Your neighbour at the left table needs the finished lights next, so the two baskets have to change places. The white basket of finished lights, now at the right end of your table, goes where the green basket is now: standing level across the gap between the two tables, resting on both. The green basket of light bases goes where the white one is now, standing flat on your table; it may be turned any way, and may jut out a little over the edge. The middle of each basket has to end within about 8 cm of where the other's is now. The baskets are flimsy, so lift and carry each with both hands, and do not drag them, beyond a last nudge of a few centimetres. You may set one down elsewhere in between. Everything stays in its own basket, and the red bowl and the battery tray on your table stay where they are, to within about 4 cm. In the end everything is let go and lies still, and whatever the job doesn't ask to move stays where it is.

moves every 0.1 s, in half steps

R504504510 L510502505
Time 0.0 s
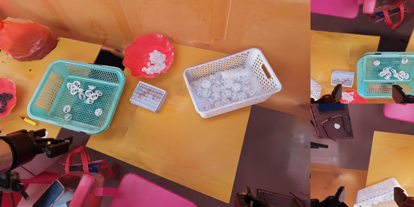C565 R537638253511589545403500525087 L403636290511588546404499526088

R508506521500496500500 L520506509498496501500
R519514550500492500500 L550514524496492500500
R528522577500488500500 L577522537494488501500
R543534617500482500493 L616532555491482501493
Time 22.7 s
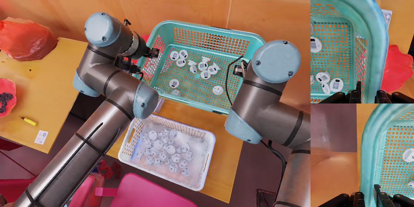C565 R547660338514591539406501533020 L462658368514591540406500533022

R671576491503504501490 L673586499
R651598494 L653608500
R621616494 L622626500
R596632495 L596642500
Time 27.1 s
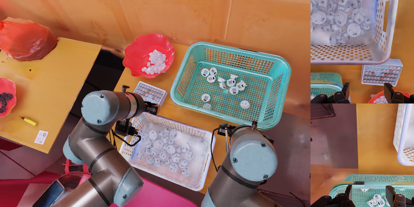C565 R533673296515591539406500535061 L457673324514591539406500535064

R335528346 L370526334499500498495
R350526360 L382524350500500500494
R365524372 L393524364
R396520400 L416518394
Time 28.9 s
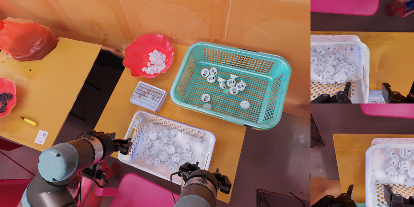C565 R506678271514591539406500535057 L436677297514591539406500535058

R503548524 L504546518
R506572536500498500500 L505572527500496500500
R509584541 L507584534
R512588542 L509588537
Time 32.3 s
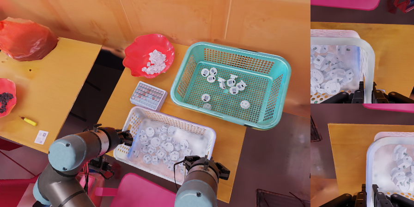C565 R508682279514591540406500533013 L437681304514591540406500533013

R458496519 L458498519
R439494526 L439496526
R407492540 L409494542
R380490553 L383490553
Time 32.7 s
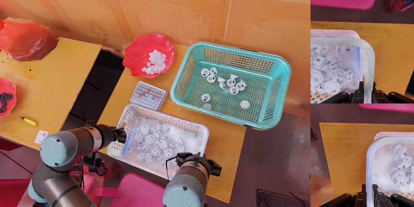C565 R501682282514591540406500533013 L430681307514591540406500533013

R351488568 L354488568
R332486578 L333486579
R319486588 L320486589
R311486593 L313486596
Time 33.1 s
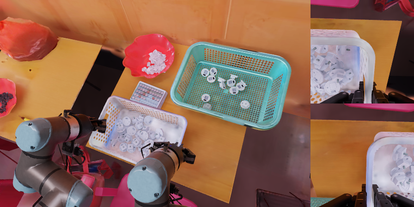C565 R485680289514591540406500533013 L415679314514591540406500533013

R308488599 L309488601500502500490
R307490602 L309488606
R308492608500502500490 L310490612
R311492613 L314492617
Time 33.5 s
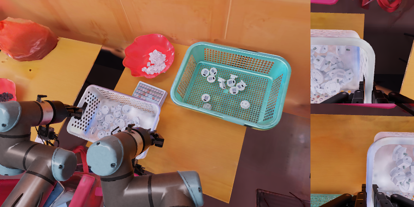C565 R460678303514591540406500534013 L390677328514591540406500534013

R316494620 L318494624
R321496624 L321496629
R327502632 L328502633
R334508635 L335508636
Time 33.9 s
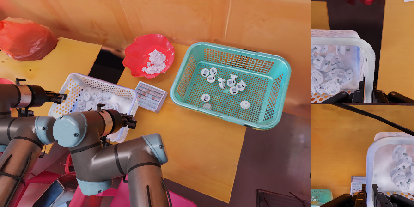C565 R439677318515591540406500534013 L368676344514591540406500534013

R345528630 L346528632
R357546623 L358546625
R386570598 L387572600
R412590575 L413590577
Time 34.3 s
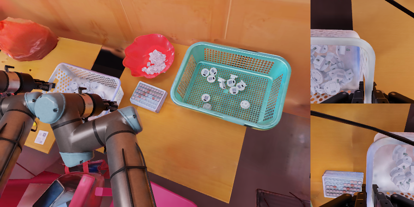C565 R422681333515591540406500534013 L352681359514591540406500534014

R443590549 L444590551
R464582529 L465582531
R481564514 L482564516
R490550506 L491548508
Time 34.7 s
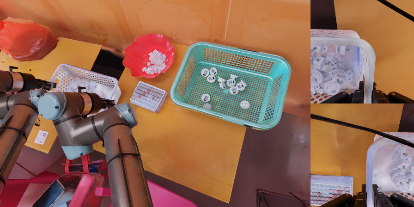C565 R417691338515591540406500534013 L347690364514591540406500534014

R494532501500502500540 L494532501500502500540
R497520499500502500540 L497520499499502498540
R497512499500502500540 L499512498499502498540
R499508498499500498540 L499508498497502499540
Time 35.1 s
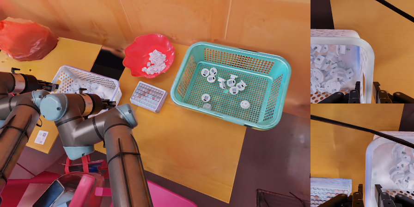C565 R416693338515590540406500535025 L346692364515590540406500535026

R499508498497500499531 L499506498497500499532
R499508498497500499516 L499506498498500501518
R499506498 L499504498
R499506498 L499506498
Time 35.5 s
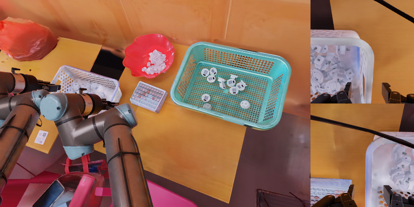C565 R416693338515591539406500535056 L346692364515591540406500535057

R499506498 L500506500
R499506498 L502504499
R500506500 L502504499
R500504500 L502504499
R500504500 L499504498
L499504498
L499504498
R500492500 L499494498
R500482500 L499484498
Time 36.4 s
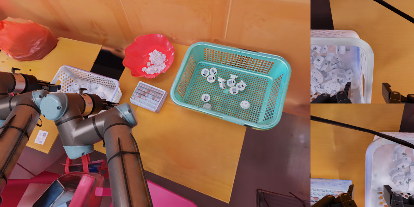C565 R416694338515591539406501535056 L346693364514591540406500535058

R500454500 L499456498
R500426500 L500428500
R500390496 L499392498
R498366492 L499368494
